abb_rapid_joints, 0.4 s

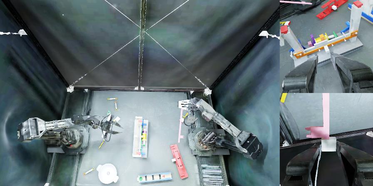R joints -49 -32 37 -4 63 -135, 215 -298 208, 32 18 -93, -1 98 19, 23. L joints 24 -24 59 80 -33 -47, 36 118 187, -19 -90 -39, -92 29 -24, 20. Camera -219 19 1244, 45 -2 -89, 1 -100 2
T_ROB_R: MoveAbsJ [-49.0,-31.5,36.9,-4.4,62.9,-135.3], vmax, fine, tool0;
T_ROB_R: g_MoveTo 23.2;
T_ROB_L: MoveAbsJ [24.4,-24.4,58.8,79.8,-33.5,-46.6], vmax, fine, tool0;
T_ROB_L: g_MoveTo 19.9;

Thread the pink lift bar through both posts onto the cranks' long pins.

T_ROB_R: MoveAbsJ [-51.0,-33.4,33.1,-11.4,57.9,-127.8], vmax, fine, tool0;
T_ROB_R: g_MoveTo 0.0;
T_ROB_L: MoveAbsJ [24.9,-24.3,57.8,79.9,-33.3,-47.0], vmax, fine, tool0;
T_ROB_L: g_MoveTo 19.2;
